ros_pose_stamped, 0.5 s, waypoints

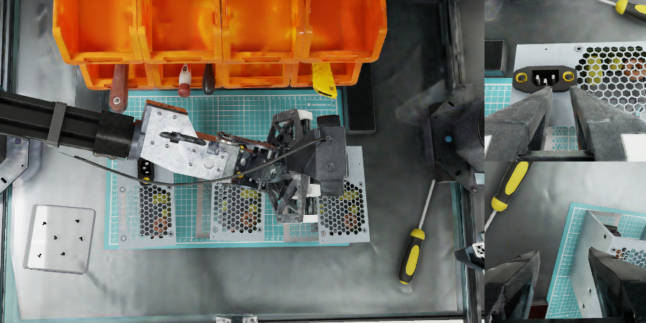R -193 -319 232, -15 34 -93, -25 90 37, 39. L -76 -140 177, 1 -74 -67, -100 -1 -1, 13. Camera -161 1 806, 16 -2 -99, -2 -100 2
right_pose: {position: {x: -0.1928, y: -0.3194, z: 0.2321}, orientation: {x: 0.137, y: -0.972, z: -0.184, w: 0.050}}
right_gripper: {position: 0.0393}
left_pose: {position: {x: -0.0763, y: -0.1401, z: 0.1775}, orientation: {x: 0.648, y: -0.644, z: 0.291, w: 0.284}}
left_gripper: {position: 0.0135}

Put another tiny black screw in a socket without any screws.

right_pose: {position: {x: -0.1928, y: -0.3194, z: 0.2322}, orientation: {x: 0.136, y: -0.972, z: -0.184, w: 0.050}}
right_gripper: {position: 0.0396}
left_pose: {position: {x: -0.0805, y: -0.1391, z: 0.1901}, orientation: {x: 0.643, y: -0.643, z: 0.295, w: 0.293}}
left_gripper: {position: 0.0129}
